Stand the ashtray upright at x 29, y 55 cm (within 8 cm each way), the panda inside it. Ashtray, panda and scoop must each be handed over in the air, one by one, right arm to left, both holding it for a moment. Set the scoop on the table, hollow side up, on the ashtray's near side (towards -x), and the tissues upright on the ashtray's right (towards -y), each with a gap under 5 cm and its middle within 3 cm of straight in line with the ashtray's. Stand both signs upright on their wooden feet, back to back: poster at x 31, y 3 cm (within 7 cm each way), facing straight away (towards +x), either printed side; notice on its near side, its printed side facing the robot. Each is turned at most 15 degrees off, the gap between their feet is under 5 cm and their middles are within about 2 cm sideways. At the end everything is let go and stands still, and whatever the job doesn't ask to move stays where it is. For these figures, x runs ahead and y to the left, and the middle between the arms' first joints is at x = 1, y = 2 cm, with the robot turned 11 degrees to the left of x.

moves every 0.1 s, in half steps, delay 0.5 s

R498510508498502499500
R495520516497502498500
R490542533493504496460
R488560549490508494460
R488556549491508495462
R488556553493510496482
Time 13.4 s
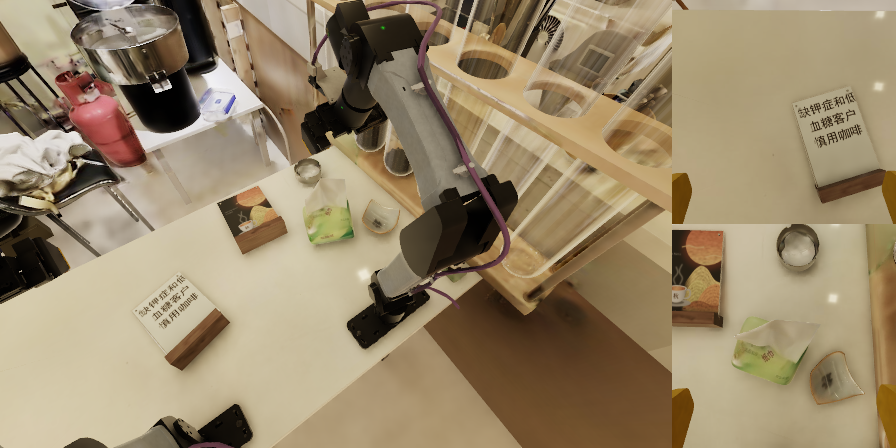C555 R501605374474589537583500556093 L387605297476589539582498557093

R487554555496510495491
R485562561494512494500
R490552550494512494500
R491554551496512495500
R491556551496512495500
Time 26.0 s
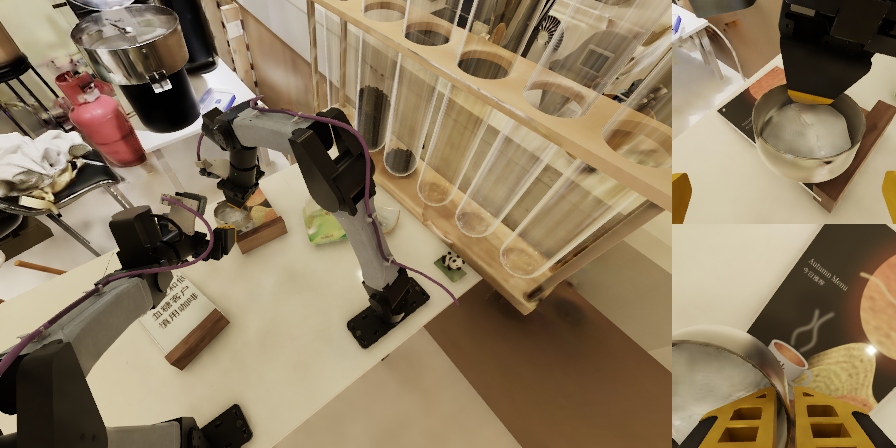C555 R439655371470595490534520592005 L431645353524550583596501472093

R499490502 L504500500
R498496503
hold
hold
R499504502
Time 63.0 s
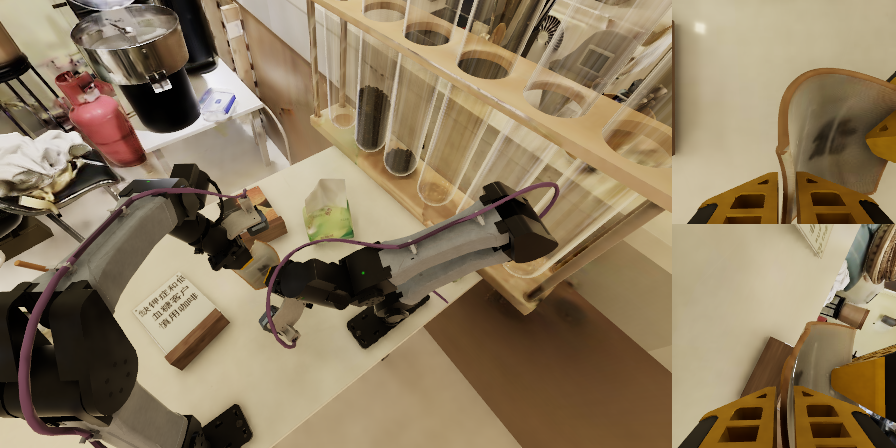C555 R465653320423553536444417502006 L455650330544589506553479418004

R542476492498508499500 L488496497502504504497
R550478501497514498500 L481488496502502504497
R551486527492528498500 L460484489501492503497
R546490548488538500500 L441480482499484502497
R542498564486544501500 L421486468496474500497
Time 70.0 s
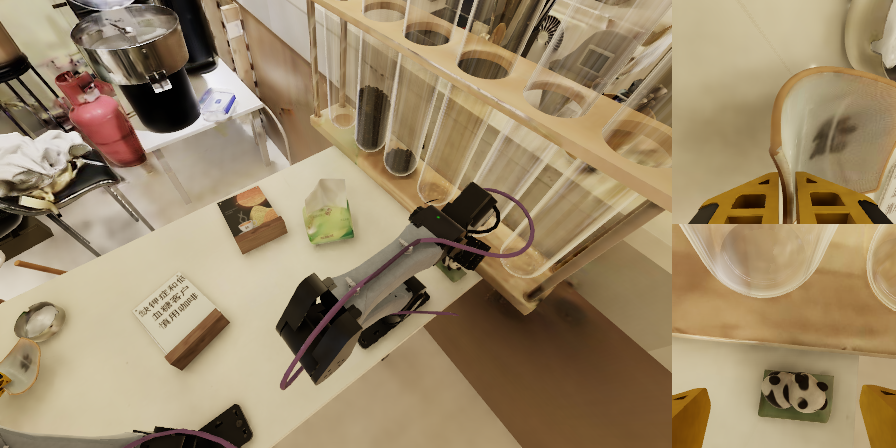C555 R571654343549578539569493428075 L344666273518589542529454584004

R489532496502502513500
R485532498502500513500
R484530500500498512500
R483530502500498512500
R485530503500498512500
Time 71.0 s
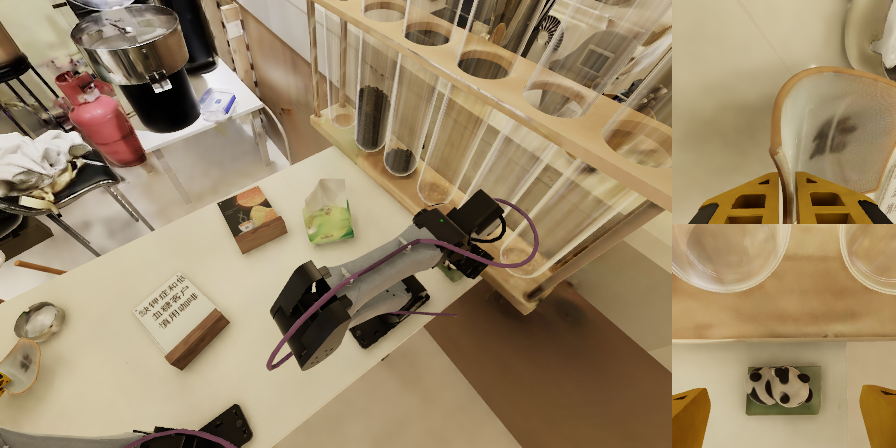C555 R573656339549580535561497421075 L344666273518589542529454584004

hold
hold
hold
hold
R503506502500502500500 L504502500
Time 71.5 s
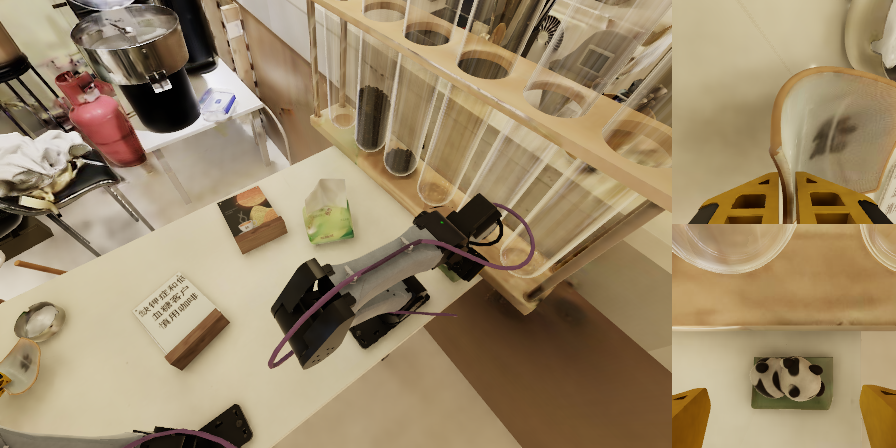C555 R571660339545582535563499422075 L344666273518589542529454584004

R505514503500504500500 L510506499501498503497
R509530505500506500500 L516514496500498504497
R510540506498506499500 L520520493
R512532507499506497500 L512510495499498509497
R516524505499506495500 L498502496499498513497
R519516504500506493500 L493500496498498515497
R517516503500504493500 L493504496499498513497
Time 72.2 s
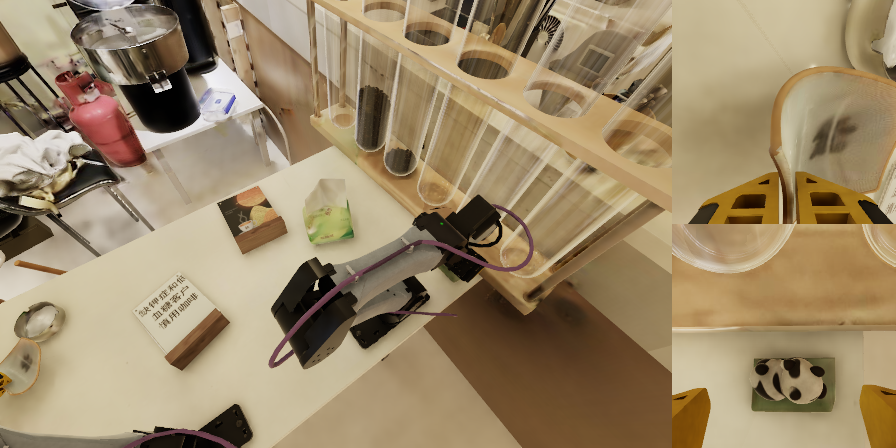C555 R571662340545582536562500421075 L345668273520589542528454584004

R513516501499504495500 L496506495498498511497
R513512501499504495500 L496504495498498511497
R512512500497504494500 L496504495498498511497
R510514499497502494500 L496506495498498508497
R508512498496502495500 L496506495498500508497
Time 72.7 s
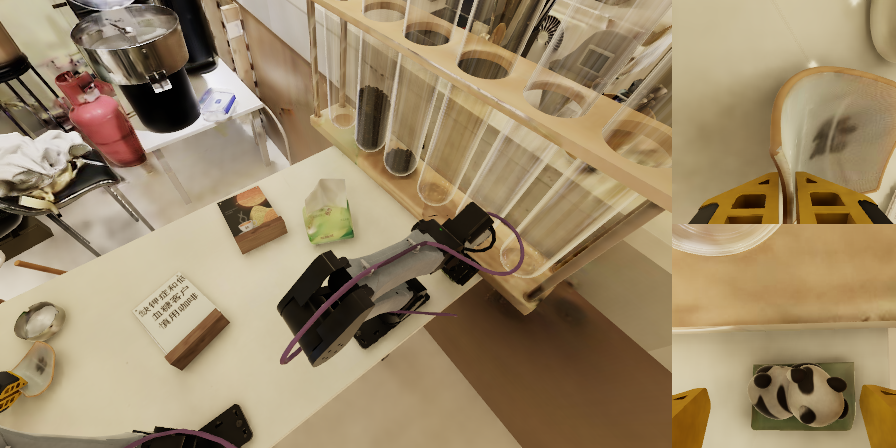C555 R571669341544583535561502420075 L348671273520589542528454584004

R509506496496502495500 L496506495498500508497
R511500497496502495500 L496506495498498508497
R509498496 L496506495498498508497
R506500494 L496506495498498508497
R506500494 L496506495498500508533
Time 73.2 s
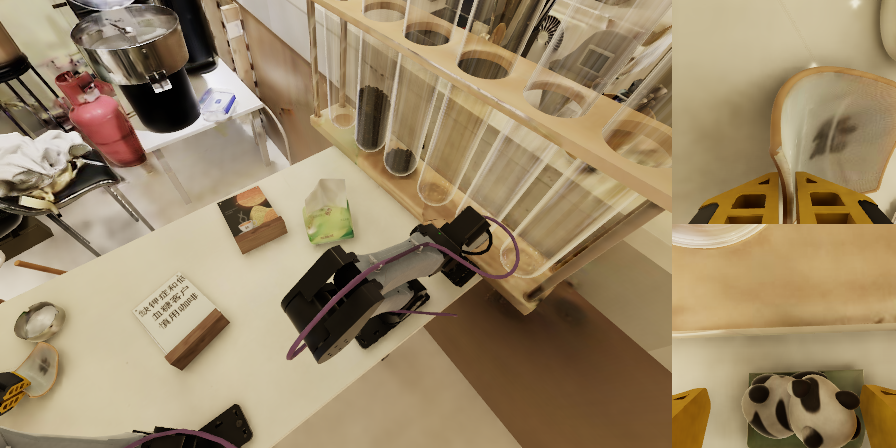C555 R572673342545582535560502420075 L348673273519589542529454584004

R503500495 L497506494498500508533
R502500497 L497504494496500507523
L494496494497500505500
L494492494497500505500
L498494496
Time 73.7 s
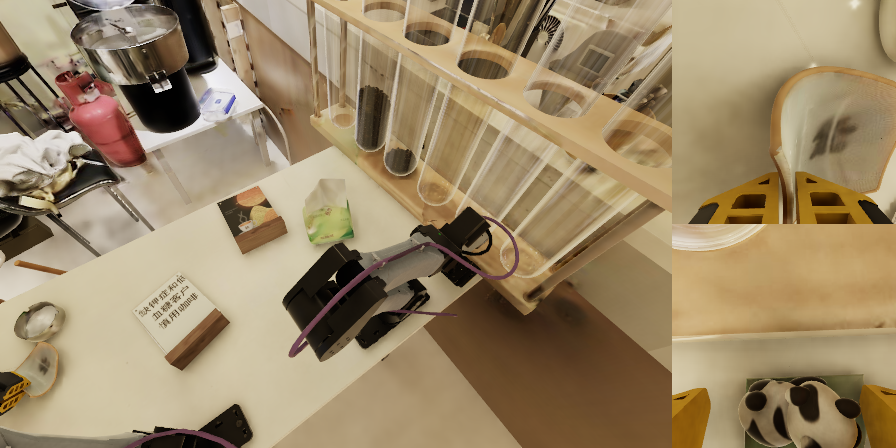C555 R573672342546582535559501420075 L348673273518589543529454584013

L499496497
hold
L504502498
hold
hold
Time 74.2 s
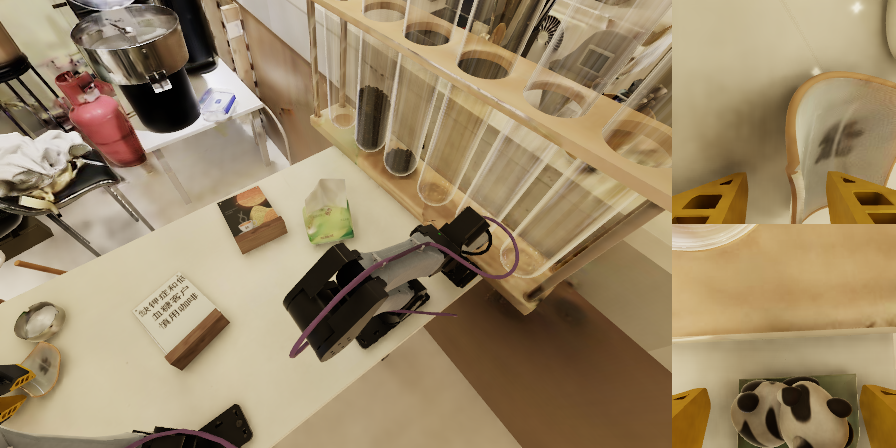C555 R573673341547582533559499419075 L347674273516589542530455584035

R500500500502500501460
R500500500502500501460
R499500502502500501474
R499500502502500501476
R499500502502500501476
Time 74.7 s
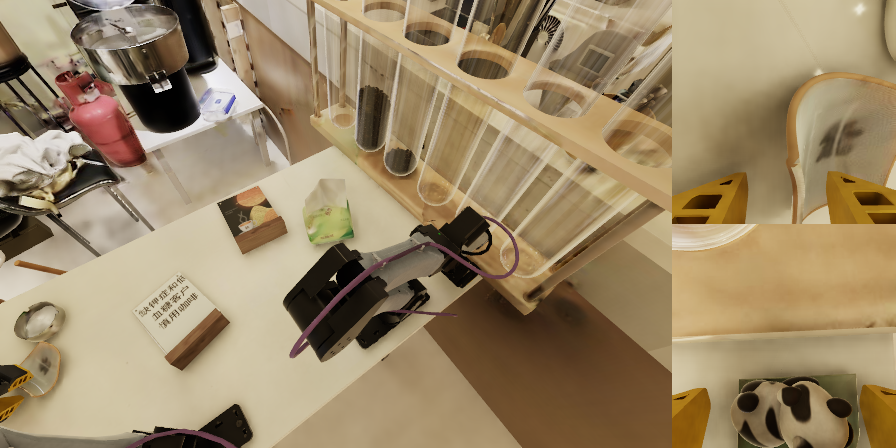C555 R573673341547582533559499419075 L347673273515590541531456584035

R500500500502500501476
hold
hold
hold
hold
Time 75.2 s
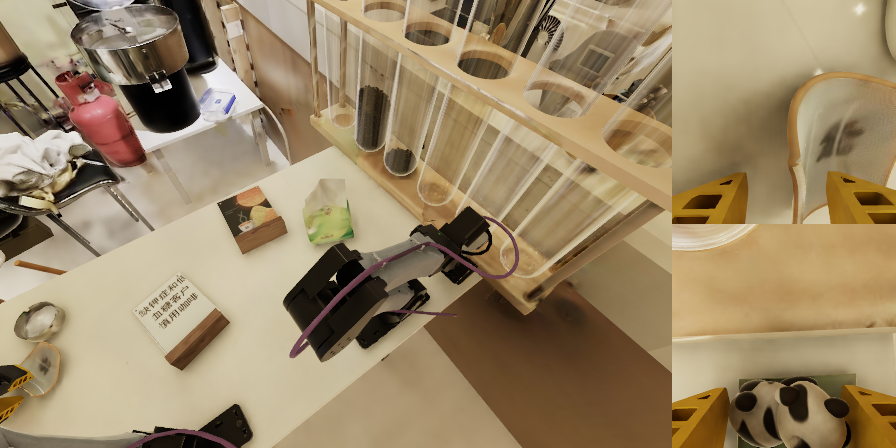C555 R573673341547582533559499419055 L347674273515590541531456584036

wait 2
R500496500 L501494498
R500490500 L501490498
R497472501 L500468493
R496454502497498501490 L497448489
R481438510496490507490 L506418494504506505535
R471426518496486507490 L513394501508512509535
R452442523495478513490 L535394516512520511518
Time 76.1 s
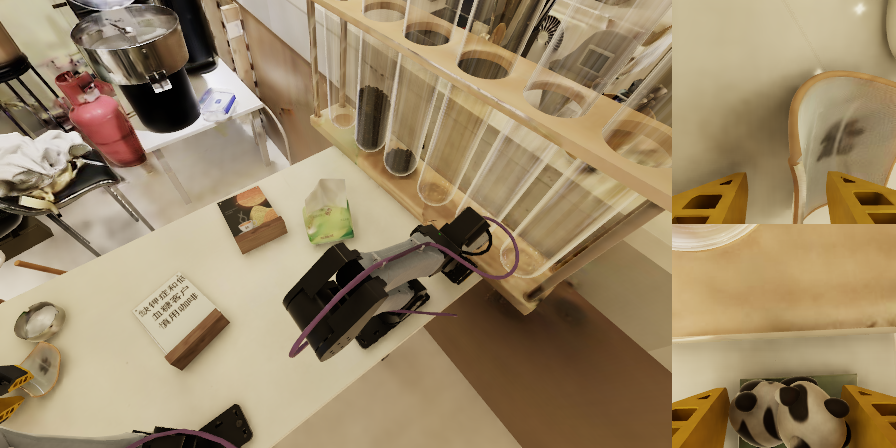C555 R573673341547582534559500419055 L347674272515590541530456584036

R439462522492474518490 L547404530516526509500
R434476517490476522490 L557418542519530507500
R433476519492476521490 L567432553523532504500
R433476519495476520490 L574442564524534502500
R433476519495476520490 L579446567526534503500
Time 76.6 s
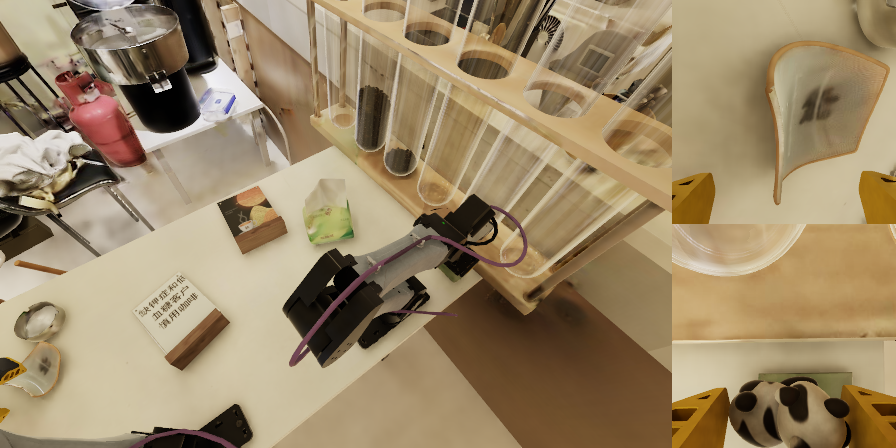C555 R571663345543583536565500424055 L350662270515590541532456584070

R446478513495484516490 L562456557522528501500
R446476513495482516490 L560458556524526502500
R444474513497482517490 L563456559524526502500
R437470517499476518490 L573454566526530503500
R449474512499482513490 L559456557523526504500
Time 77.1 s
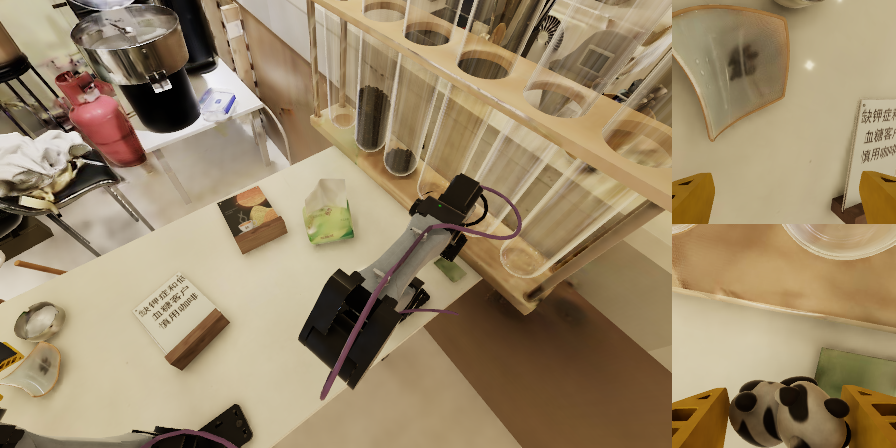C555 R559659350527587540579504438055 L361649276518587546546451574070

R442472512501480514490 L559458557524526502500
R431470515500474516490 L562462561524526502500
R431468515502474517490 L564466560522526501500
R425464517503472518490 L556468555522524501500
R419464516505470519490 L543472546520520502500
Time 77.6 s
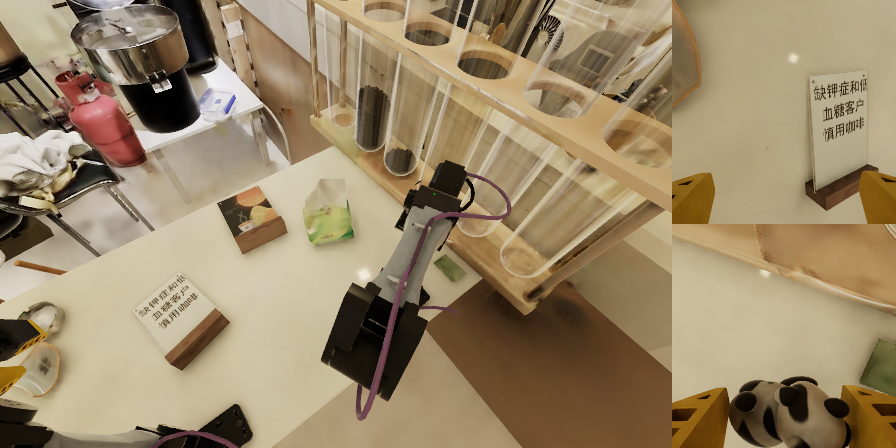C555 R550656353515589543586510451055 L371642284522583551555447564070

R428468512504474516490 L532480537516514500500
R426466512506472517490 L522486529514512499500
R421466512508470518490 L515488522512508500500
R431466511507474516490 L510490519510508499500
R427462513511472518490 L508490518510506499500
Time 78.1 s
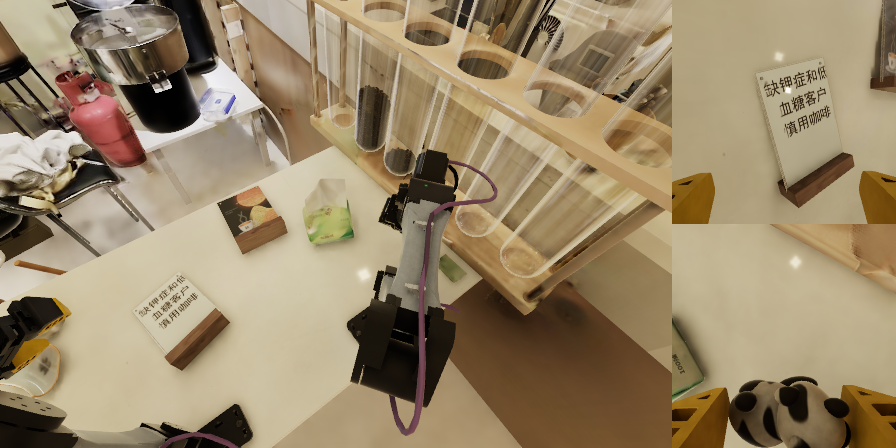C555 R536652357497589546594518472055 L381636293527579555565443551070

R423458518514470520490 L508490518510506499500
R432460518515474518490 L508490518510508499500
R426456520517472519490 L507492516509506501500
R420452523520470521490 L504494509506504501500
R428456521518474517490 L501496505
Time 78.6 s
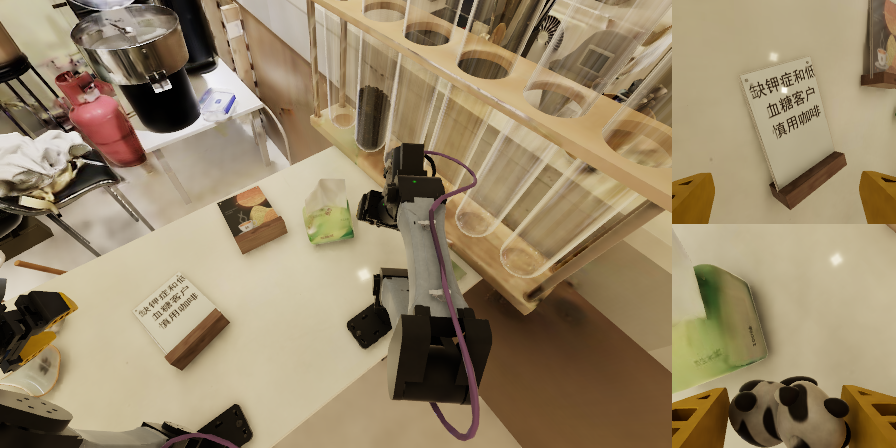C555 R523649359480586546596527493055 L383636294528578555566442549070

R424452519518472520490
R417452516520470521490
R429454514518474520490
R422452510519472523490
R417452507521468524490
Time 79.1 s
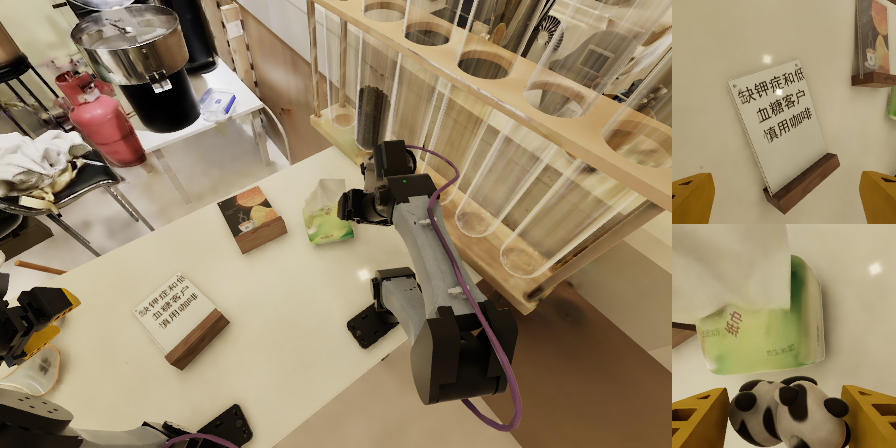C555 R510647359464582545593534513055 L384635296530576558566440545070

R427458506518472520490
R421460500517470522490
R416462497519468523490
R426468496516472521490
R423470492515470522490
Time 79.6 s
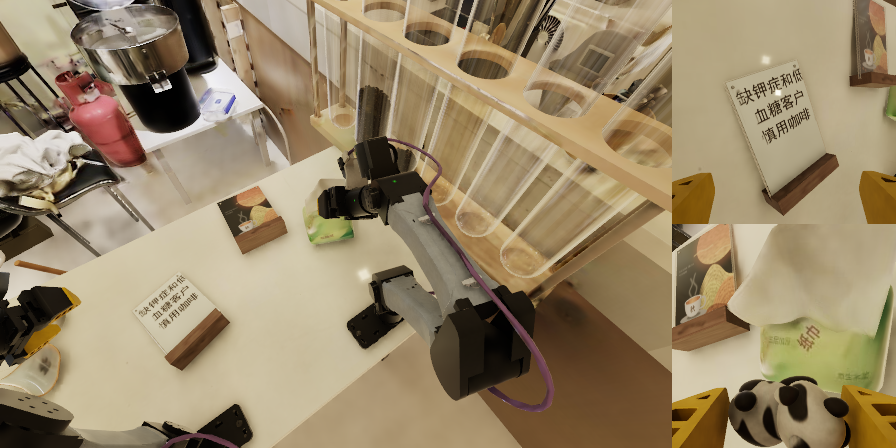C555 R496642360447573543584541536055 L385635296530576558566440544070

R419472488516468523490
R429474487514470520490
R423472481516468521490
R419470481517466522490
R427470478517468522490
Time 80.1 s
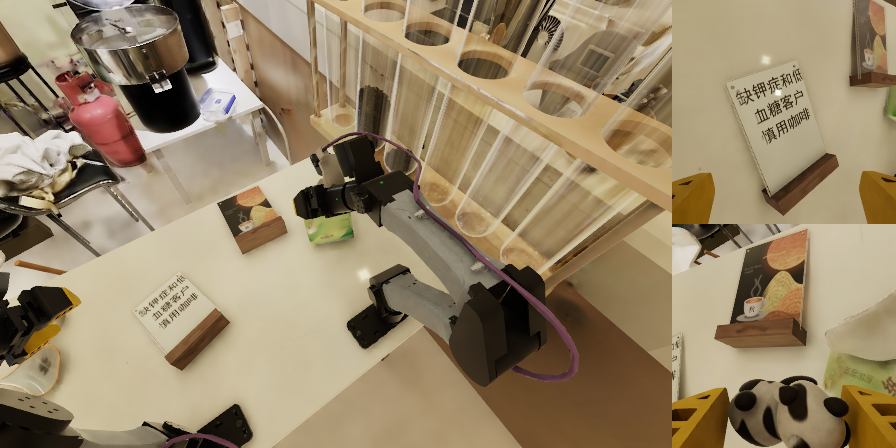C555 R483638359432564537571544555055 L385635297530576558567440544070

R426472476517468522490
R421470473521464524490
R430472473520468521490
R426472468522466522490
R423470465525464524490
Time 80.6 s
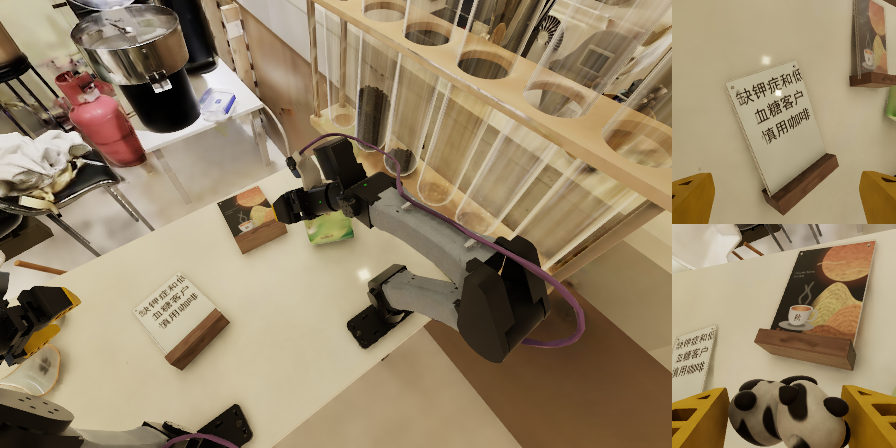C555 R471637355422556526556546569055 L385634296530576558567440544070

R430472469522466522490
R428474465524466523490
R424472460524464526490
R429472459523466525490
R428474456524466526490
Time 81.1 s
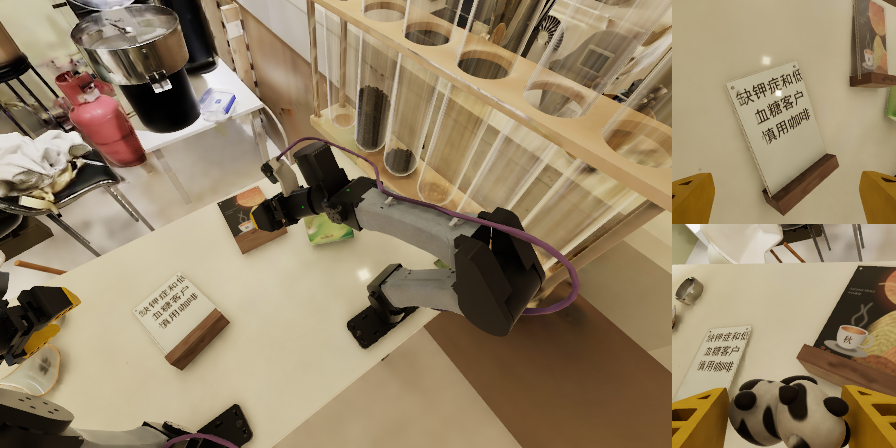C555 R458635350413547514537545581055 L384635297530576558567440544070

R424470456525466528490
R428470456524468526490
R425470454525468528490
R418460455528466532490
R418454457527468534490
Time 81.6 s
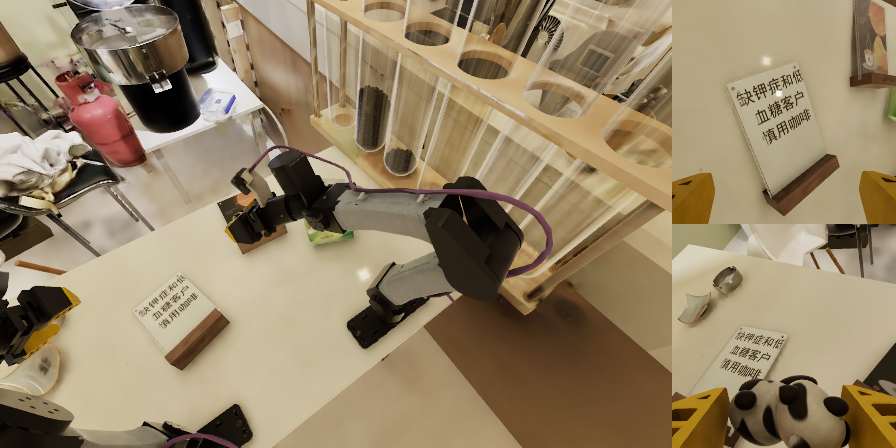C555 R444636343408538498514539591055 L384635297530576558567440544070

R414450457527468537490
R413448454527468541490
R414452452525468540490
R415458448525468540490
R415458448525468540490
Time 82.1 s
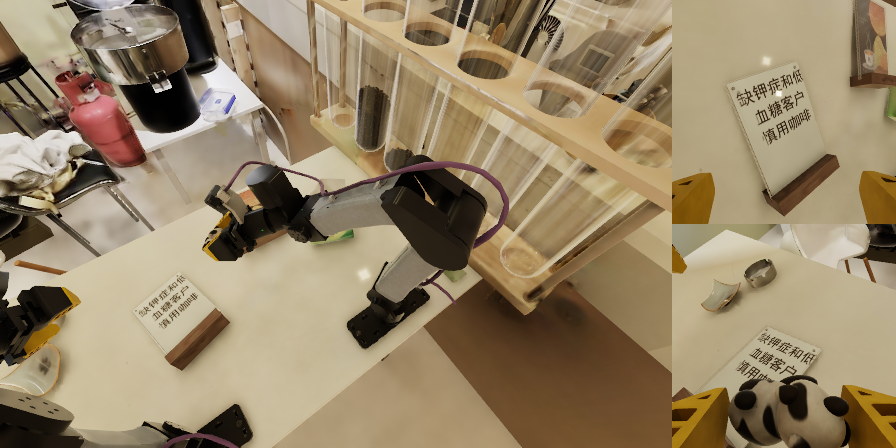C555 R432640333407533482493533594055 L384635297530576558567440544070

R416460449523468541490
R417464447523468541490
R419470444522468543490
R425472445521470540490
R427476442520470542490
